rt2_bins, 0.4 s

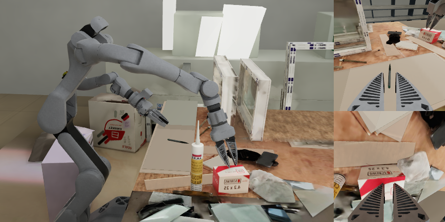R 686 -404 110, 33 -23 -92, 92 29 26, 23. L 353 23 111, 80 -23 -56, -28 -96 -1, 31. Camera 544 -1768 840, -9 93 -34, 100 10 0

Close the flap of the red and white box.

0 128 129 128 128 128 128 205 128 128 128 128 128 128 187
